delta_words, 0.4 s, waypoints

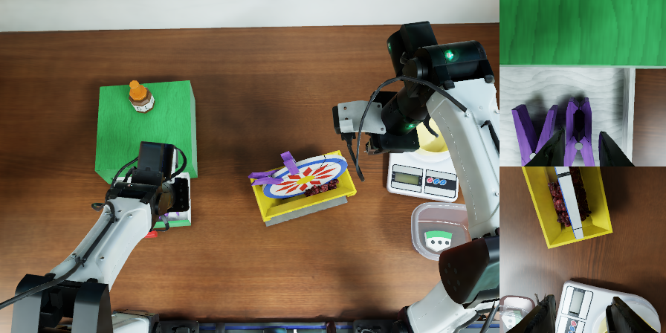R 213 689 306, -17 99 2, -3 -3 100, 30. L -181 857 262, -2 94 34, 100 -1 7, 24. Camera 906, -1 94 35, 100 1 0

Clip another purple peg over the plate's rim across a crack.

R right 0 close 1 L left 3 down 22 away 2 tipnear 3 ccw 1 tipleft 1 close 1
